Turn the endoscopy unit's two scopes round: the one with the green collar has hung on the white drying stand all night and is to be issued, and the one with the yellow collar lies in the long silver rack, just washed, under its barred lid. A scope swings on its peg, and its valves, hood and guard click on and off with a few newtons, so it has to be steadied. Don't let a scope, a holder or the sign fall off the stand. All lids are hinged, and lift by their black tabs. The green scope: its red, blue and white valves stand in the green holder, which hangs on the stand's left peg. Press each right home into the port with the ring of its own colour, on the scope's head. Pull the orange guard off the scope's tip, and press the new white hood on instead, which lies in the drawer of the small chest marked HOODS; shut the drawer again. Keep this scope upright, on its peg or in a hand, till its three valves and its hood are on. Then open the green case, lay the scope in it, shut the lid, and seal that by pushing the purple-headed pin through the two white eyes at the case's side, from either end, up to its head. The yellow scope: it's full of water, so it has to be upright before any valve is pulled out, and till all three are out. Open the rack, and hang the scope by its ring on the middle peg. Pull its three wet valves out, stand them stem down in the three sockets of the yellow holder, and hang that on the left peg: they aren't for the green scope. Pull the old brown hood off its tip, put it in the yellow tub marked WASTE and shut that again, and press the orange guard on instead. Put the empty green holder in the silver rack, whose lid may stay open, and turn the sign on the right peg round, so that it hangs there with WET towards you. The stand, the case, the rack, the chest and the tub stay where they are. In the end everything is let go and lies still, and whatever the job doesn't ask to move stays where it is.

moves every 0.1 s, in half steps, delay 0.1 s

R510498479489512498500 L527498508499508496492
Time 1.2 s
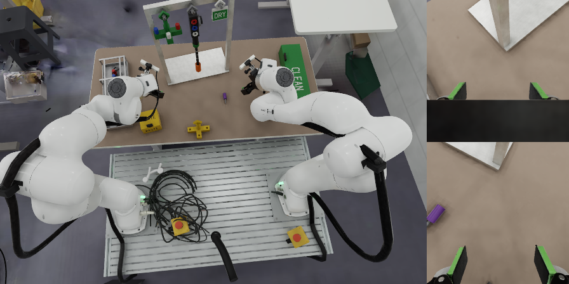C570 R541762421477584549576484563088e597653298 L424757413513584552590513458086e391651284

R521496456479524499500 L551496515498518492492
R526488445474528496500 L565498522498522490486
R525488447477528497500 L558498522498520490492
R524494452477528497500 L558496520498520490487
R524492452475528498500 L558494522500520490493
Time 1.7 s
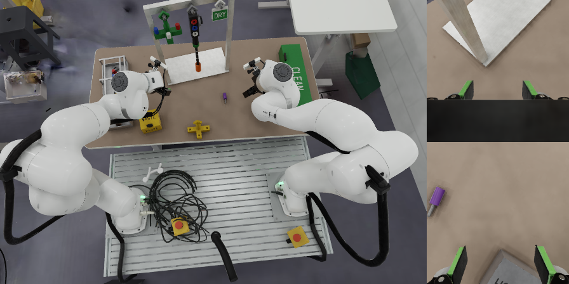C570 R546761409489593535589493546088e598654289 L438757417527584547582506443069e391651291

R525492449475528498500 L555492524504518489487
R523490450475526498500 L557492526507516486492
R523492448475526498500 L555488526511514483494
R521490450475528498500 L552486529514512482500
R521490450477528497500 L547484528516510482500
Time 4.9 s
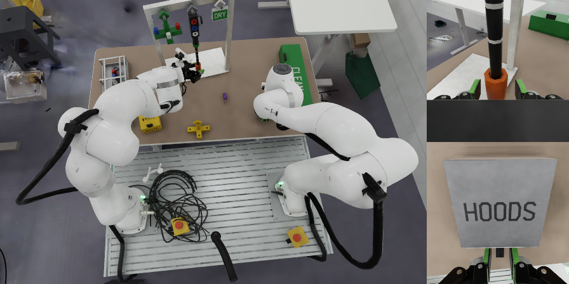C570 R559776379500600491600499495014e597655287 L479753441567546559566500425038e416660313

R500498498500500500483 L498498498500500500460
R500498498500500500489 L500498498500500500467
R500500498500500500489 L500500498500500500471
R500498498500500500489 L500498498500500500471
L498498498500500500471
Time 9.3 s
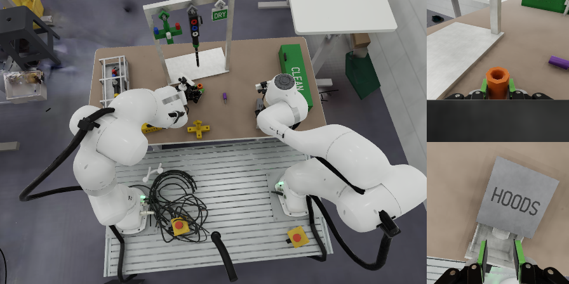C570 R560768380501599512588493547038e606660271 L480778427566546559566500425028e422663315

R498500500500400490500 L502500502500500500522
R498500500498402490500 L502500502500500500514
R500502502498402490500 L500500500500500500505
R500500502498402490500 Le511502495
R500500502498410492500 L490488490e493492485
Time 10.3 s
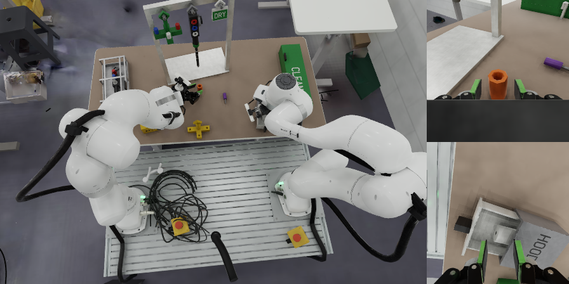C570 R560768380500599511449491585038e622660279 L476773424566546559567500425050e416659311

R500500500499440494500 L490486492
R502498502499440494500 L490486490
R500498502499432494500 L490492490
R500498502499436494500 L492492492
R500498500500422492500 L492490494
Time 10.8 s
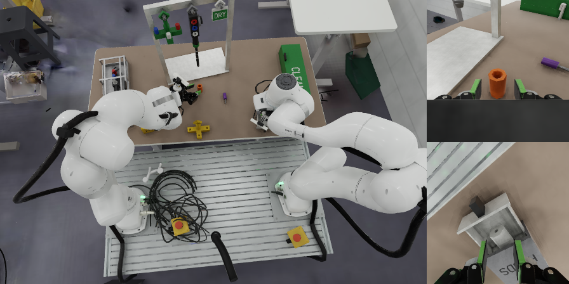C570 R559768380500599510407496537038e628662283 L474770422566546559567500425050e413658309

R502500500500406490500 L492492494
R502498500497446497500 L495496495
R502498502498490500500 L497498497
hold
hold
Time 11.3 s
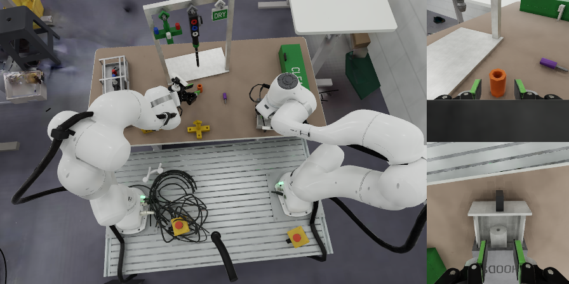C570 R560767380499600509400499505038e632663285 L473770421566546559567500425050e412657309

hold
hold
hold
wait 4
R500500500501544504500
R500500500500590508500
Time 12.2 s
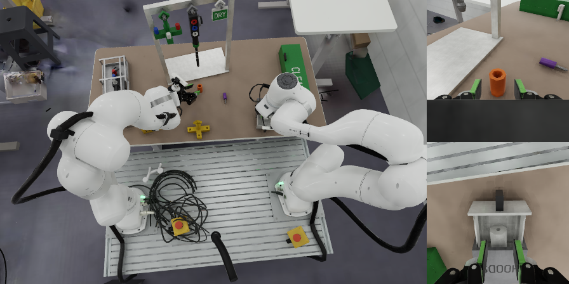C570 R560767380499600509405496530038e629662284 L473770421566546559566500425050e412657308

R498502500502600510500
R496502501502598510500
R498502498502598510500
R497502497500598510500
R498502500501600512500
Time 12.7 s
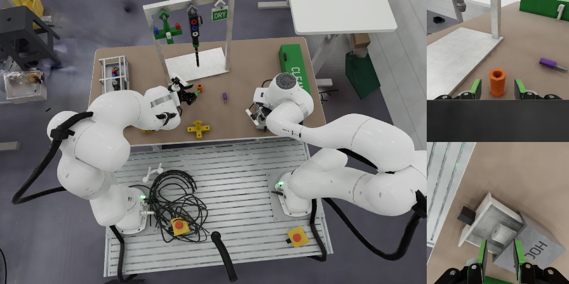C570 R560767380499599511472490595038e620660278 L473770421566546559566500425050e412657308

R498500500503600512500
R498500498502598510500
R498502498500598510500
R498502500500598510500
R498500502502598510500
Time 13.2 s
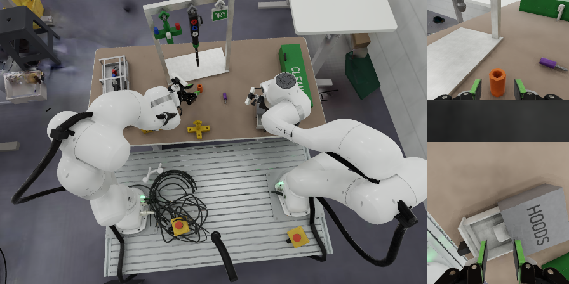C570 R560768380500599511564491576038e610660273 L473770421566546559566500425050e412657308

R496500501502600510500
R498500498502600510500
R500498500500600510500
R500496498500598510500
R500510500487554505500
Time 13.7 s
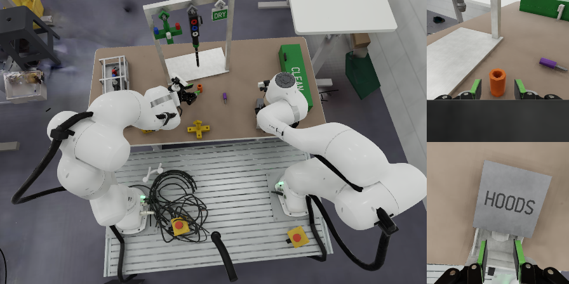C570 R560768379502600510600499497038e601658275 L473770421566546559566500425050e412657308

R500524500472510502500
R498528509470500503500
R500522510478500503500
R500520498490498500500
R501522496
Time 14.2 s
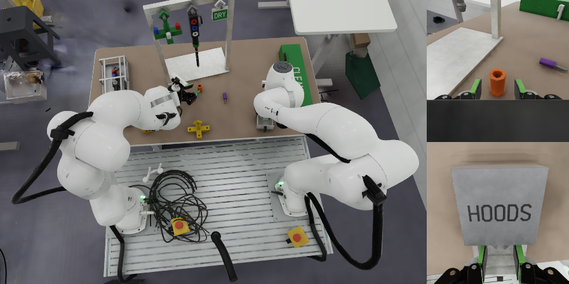C570 R560774380501600491600499495038e597655286 L473770421566546559566500425050e412657308

R500526498
R500526498
R500514498500500502462
R498504500500502502462
R498498502500500502465
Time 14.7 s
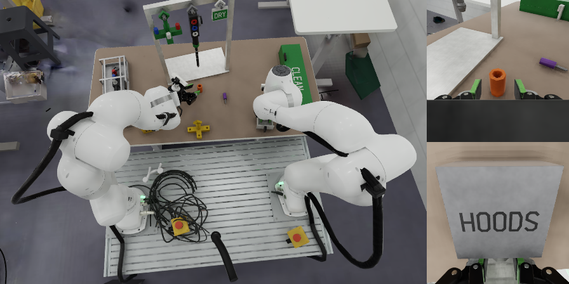C570 R559779379500600490600499495027e596654289 L473770421566546559566500425050e412657308

R500498502500500500473
R500500502500500500474
R500500502500500500474
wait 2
R500498490
R499498480
R500496471
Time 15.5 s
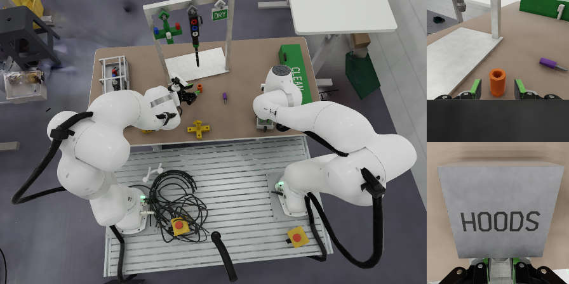C570 R559779377501600490600499495027e597655287 L473770421566546559566500425050e412657308

R498494472
R496472484
R499450494
R500436498
R502440498
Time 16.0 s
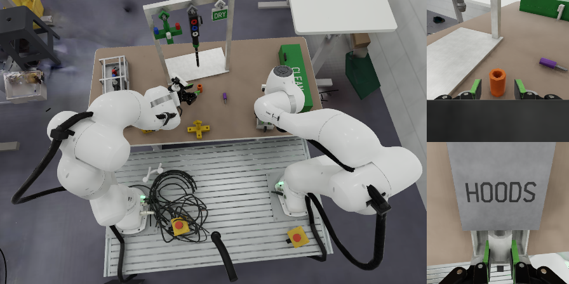C570 R559768375500600491600499495027e599656280 L473770421566546559566500425050e412657308

R502468498
R502490498
R502504498
hold
hold
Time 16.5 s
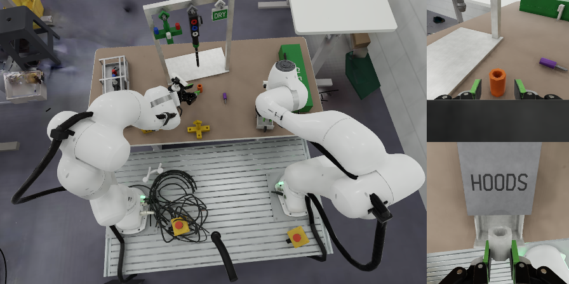C570 R558766375500600491600500497027e600657278 L473769421567545559566500425050e409656307

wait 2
R480496521506488509490 L495472505505500495500
R459490544513478520490 L490444510508500490500
R448488553514476524490 L484428512511500487500
R452490550512474524490 L484434510510500490500
R449488548512474524490 L488440511510498490494
R451488548512474524490 L491438512510498490494
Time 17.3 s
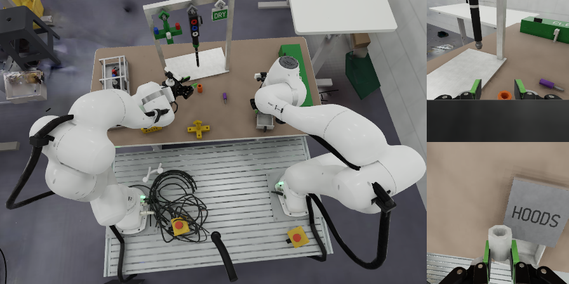C570 R547763387482598501597517519027e601655284 L470753424570534563567500426048e401654304

R451488548513474522490 L493436516510500490500
R449488548514474524490 L496436519510500490500
R449490548516476523490 L501438524510500491500
R451490548516476523490 L506440525510498491500
R449494544517478523490 L509442529508498490500
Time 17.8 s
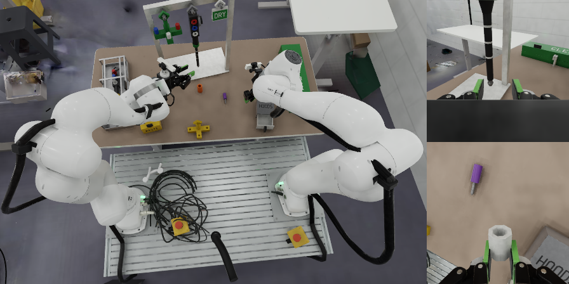C570 R533760401460591509582532547027e601653296 L470734430572520566567500426044e395653302

R449492544518480525490 L509444531508498490500
R450496542520480524490 L515460531507500494500
R450496542522480524490 L519474530505500497500
R448498541522482524490 L526490531
R448500541524484523490 L527496529
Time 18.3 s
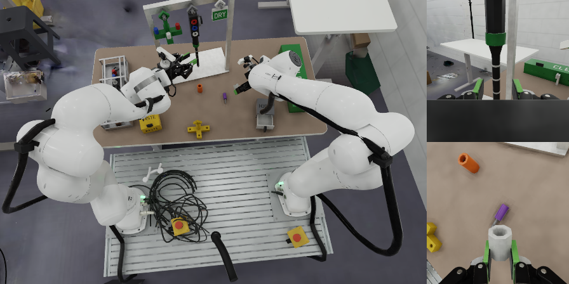C570 R521759411442580515567536566027e598653306 L474726436573514567567501426044e397653303

R450500540526484525490 L529500528
R450500540526486525490 L529500528
R449502538527488527490 L519500518500498498460
R447502539527488527490 L506502509500498498460
R449502538529488526490 L498500500500500500460
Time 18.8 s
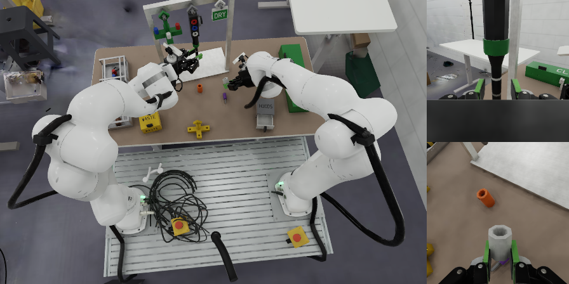C570 R508760420424561524549530581027e591654317 L479726441573514567568500427031e404655306

R449500538529488526490 L498500500502500500468
R449500538529488526490 L500498500502500500478
R451502538528488524490 L500500502500500500486
R452500540528488524490 L502500500500500500486
R451500538529488526490 L502500500500500500486
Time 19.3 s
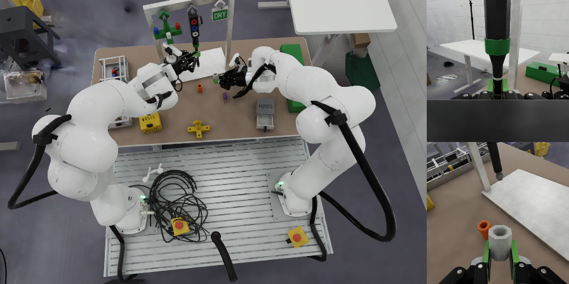C570 R494761430409533525532515594027e580660331 L479726441573514567568500427013e404655306

R451500538529488526490
R453502537528488524490
R470498523518494514490
R474496520510496510490
R471490515512496509490
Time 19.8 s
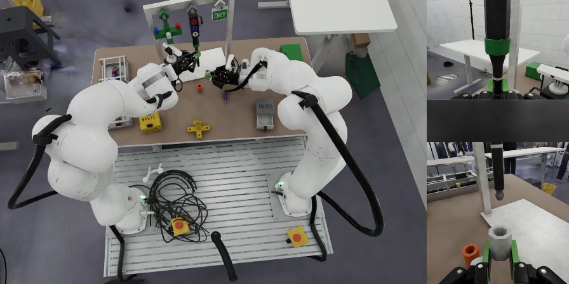C570 R485762436404516522523503597027e573666342 L479726441573514567568500427013e404655306

R466496520513496511490
R481502515506498507490
R486494509
R485488507
R480494504502500502490
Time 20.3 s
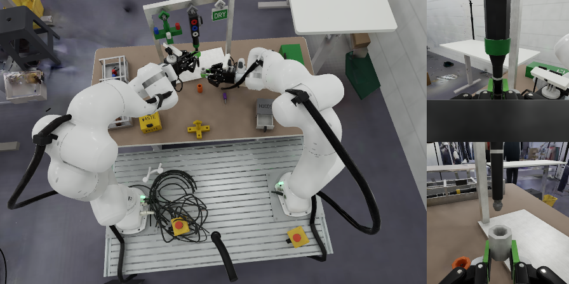C570 R479762439403510521521500598027e570670345 L479726441573514567568500427013e404655306

R483496506
R485498507
R485496505
R483496506
R489496505
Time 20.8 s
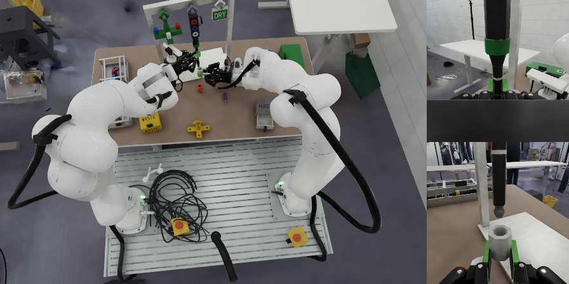C570 R476762439403510521521499598027e568671346 L479726441573514567568500427013e404655306

R495496505
R501494504
R501494504
R498494502
R498494502
R498496500
hold
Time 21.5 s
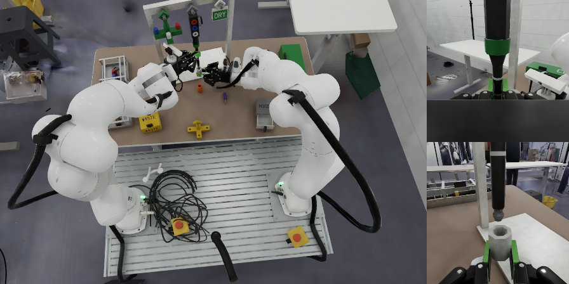C570 R475762440403509521521499598027e569670345 L479726441573514567568500427013e404655306

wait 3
R506488499500498498490
R509476496499498496490
R509474496
R503482497
R500490498
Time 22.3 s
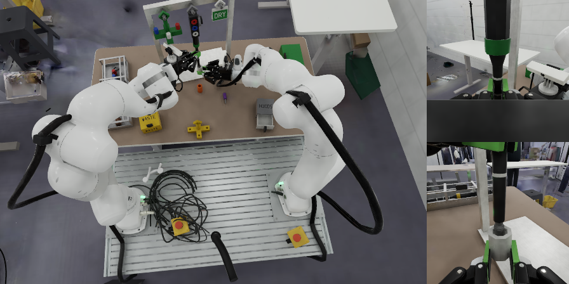C570 R476757439403511520520499598027e570668343 L479726441573514567568500427013e404655306

R500486502
R502482502
R502482502
R502486502
R502484502
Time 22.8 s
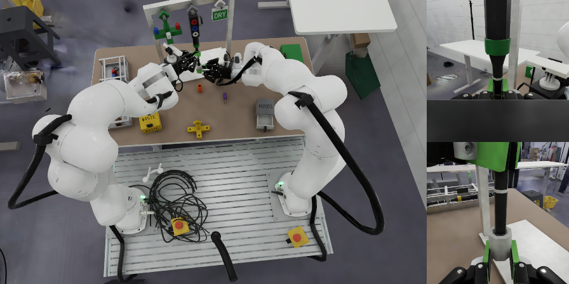C570 R476754439403511520520499598027e571667342 L479726441573514567568500427013e404655306

R502480502
R500476500 L498504500
R500478500 L498506500
R502486502
R500488502 L500506500
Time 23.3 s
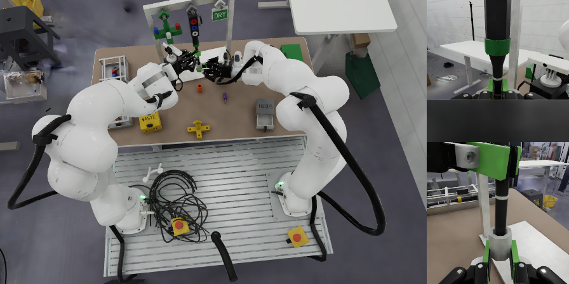C570 R476752439403512520520499598027e572666341 L479726441573513567568500427013e404655306

R500488502 L500506500
R500488502 L498504500
R500488502 L498504500
R500490502 L498506498
R500492502 L500508498
R500494500 L500510498
R500494500 L499510496
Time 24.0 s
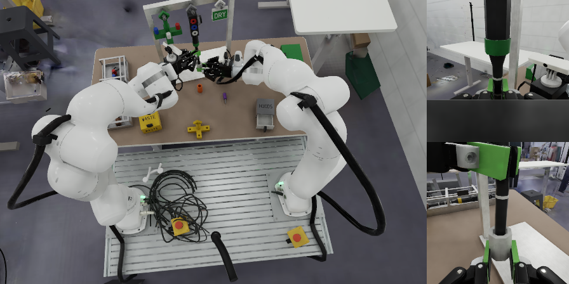C570 R476751439403511520520499598027e572666341 L479725442573513567568500427013e404655306

R498496500 L499512496
L499512496
L499514496
L499514496
R500502500 L499514496
R500506500 L499514496
R500508500 L499514496
R500512502 L499514496
R500514502 L500512498
R503516503 L500510498
R503514503500502498524 L500508498
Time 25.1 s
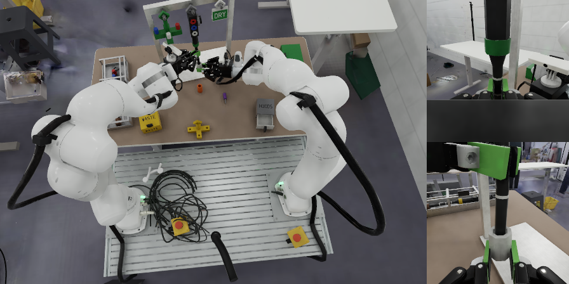C570 R476752439403510520520499598027e572666341 L479725441573513567568500427013e404655306

R503512503500502498524 L500506498
R503512503500502498524 L500506498500500502526
R504524499499500494516 L504500499500502500526
R530534489499500494507 L504500499500502500526
R558532485499500494500 L504490501502500498517
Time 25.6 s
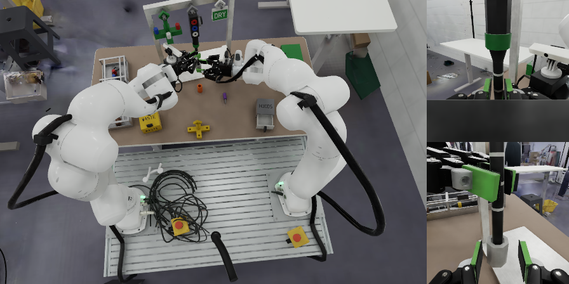C570 R477751439403510520520499598050e574665340 L479727441573515567568500426032e403654305

R562506482495504495500 L480494484500500498508
R546490477491506490500 L461500464
R516476470483512481500 L460496458495502489500
R504468470476518477500 L472492467491504479500
R497460470476520475500 L487494478488506474506
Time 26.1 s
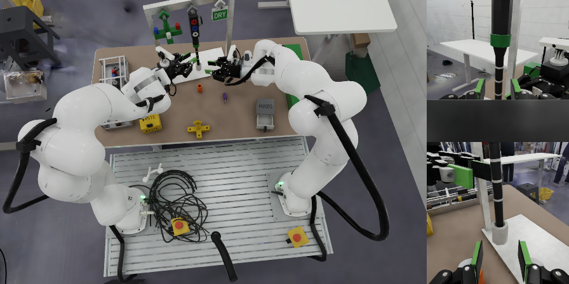C570 R487742434407523528531509595050e582658328 L471726434575510566566489426041e395653302

R497462470476520477500 L488490482486506473506
R502466473476520477500 L489486480483506471508
R502464473476518475500 L490486482483506469500
R500460471476518475500 L492486483485506469506
R499464476478518476500 L493488485485506469500
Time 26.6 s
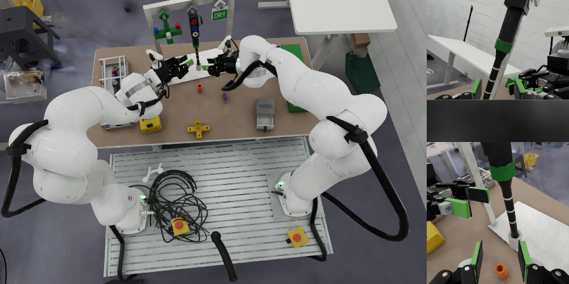C570 R486729427418544536548521585050e589654315 L469724430579500562557462427050e391653301

R503486485486512485500 L496492491490504482500
R503488487488512484500 L494490491490504482500
R505496495491510488500 L498490492493504485500
R497478486491510486500 L493490489492504481500
R500488490491510490500 L496494493493504485500
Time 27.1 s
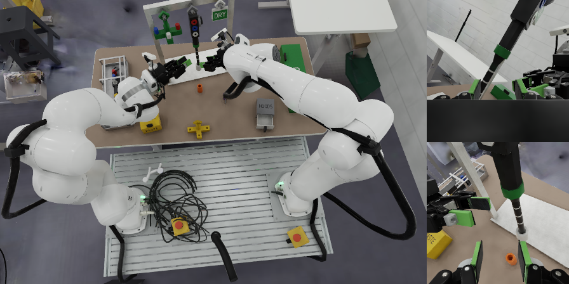C570 R485722423427556538559525577050e592653310 L468722428580492560546445430053e390653301

R502480489491514488500 L494490491492504481507
R498488490496510491500 L496494493493502487507
R493478487493512487500 L496492491492502481505
R489470488493518485500 L499492494456508459500
R482454484494522483500 L499496496425516441500
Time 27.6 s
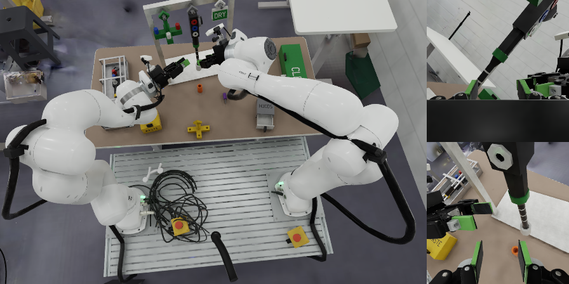C570 R483713420437566542570524568050e593653305 L467721426579485559529424441060e390653301

R476454483499522488495 L500496502416518439500
R475460491502522489495 L500496502416518439500
R468460495506522490492 L500500500419518440500
R479480497505512493500 L500498500451510464500
R479480499507512494500 L502498500451512464500
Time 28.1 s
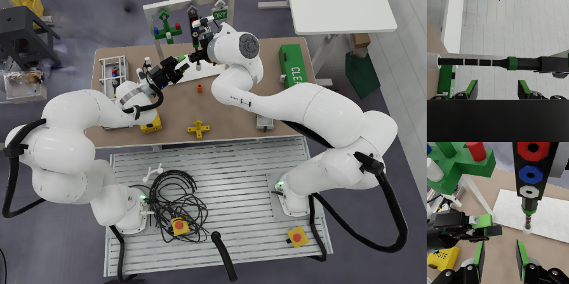C570 R477701416451569553582517554041e590653300 L467721426580485558479402503060e389653302

R469472501513516495500 L502498500426516445500
R452456495519520494500 L500498500416518439500
R450460497520520496492 L500498500416518439500
R456460504520522496492 L502498500419516442500
R470482503512512497493 L502496500451510466500
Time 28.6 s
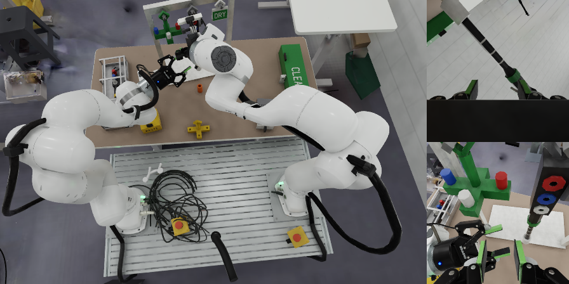C570 R467689415465561572592506539033e585654301 L467721425580485558442457569060e389653302

R467478499512512497500 L504478509477502481500e505498495
R462468503516516498500 L506460519478500476500e505498495
R450462497518516498492 L510456524476500475500
R459472499514512497492 L510460524474500475500
R477490505508508498494 L506468517481500482500
